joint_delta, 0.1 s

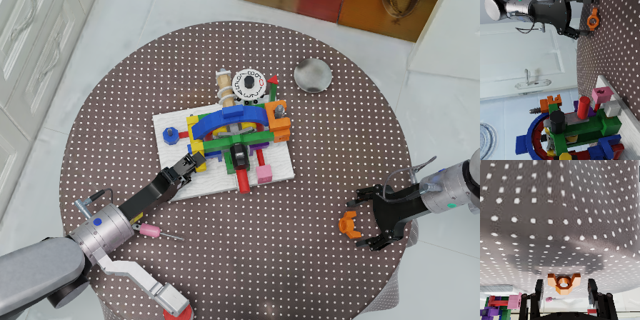R joints 88 49 -130 -75 -133 19 -51, 384 -186 26, -15 61 -78, -97 -23 0, 59. L joints -35 58 81 -102 41 10 22, 434 81 122, 70 -70 -13, -4 15 -99, 16. Camera 123 -6 1075, 32 2 -95, 6 -100 0

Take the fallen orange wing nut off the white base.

R490491500504499500511501 L500500500500500500500484
